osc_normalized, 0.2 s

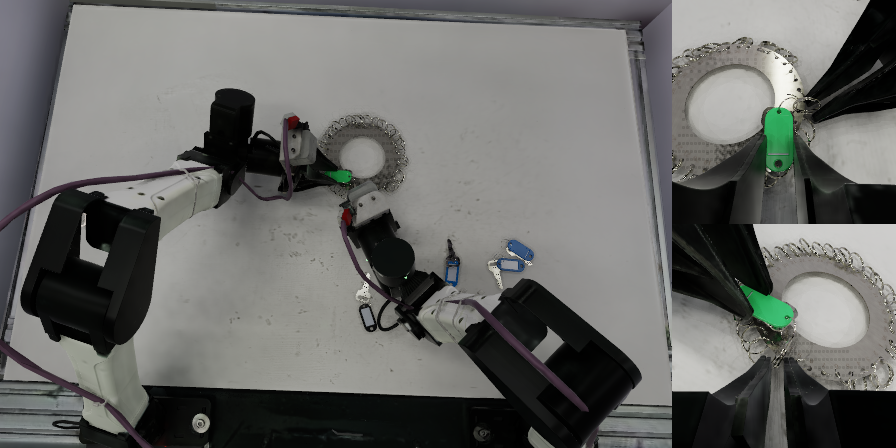R 378 -14 26, 88 41 -24, 45 -88 16, 8. L 414 31 45, -1 -97 -24, -100 1 1, 21. Camera 158 17 767, 22 0 -97, 4 -100 1

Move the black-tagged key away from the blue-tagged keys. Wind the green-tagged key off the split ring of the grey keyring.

[-0.001, 0.002, 0.000, 0.000, 0.000, 0.000, 1.00, -0.002, 0.003, -0.004, 0.000, 0.000, 0.000, 1.00]
